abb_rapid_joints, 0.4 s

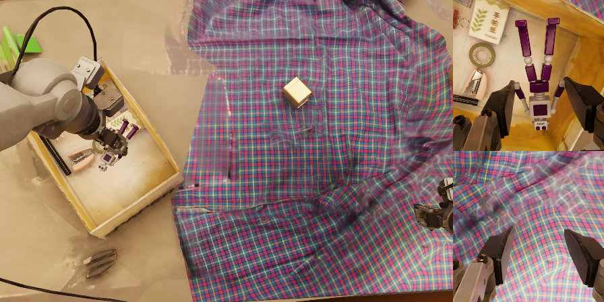R joints 20 -9 -97 123 94 -26 25, 283 -375 151, 31 3 -95, 8 -100 0, 51. L joints -46 -45 118 -97 -113 41 1, 406 250 168, -8 -14 -99, -52 -84 16, 47. Camera 146 28 1238, 23 0 -97, -1 -100 0
T_ROB_R: MoveAbsJ [19.6,-8.7,-96.8,123.4,93.5,-25.7,25.3], vmax, fine, tool0;
T_ROB_R: g_MoveTo 51.5;
T_ROB_L: MoveAbsJ [-46.2,-45.2,118.2,-97.2,-112.9,40.6,1.0], vmax, fine, tool0;
T_ROB_L: g_MoveTo 47.0;

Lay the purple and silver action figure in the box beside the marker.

T_ROB_R: g_MoveTo 51.6;
T_ROB_L: MoveAbsJ [-47.3,-49.3,126.4,-83.9,-95.8,36.3,26.0], vmax, fine, tool0;
T_ROB_L: g_MoveTo 35.0;
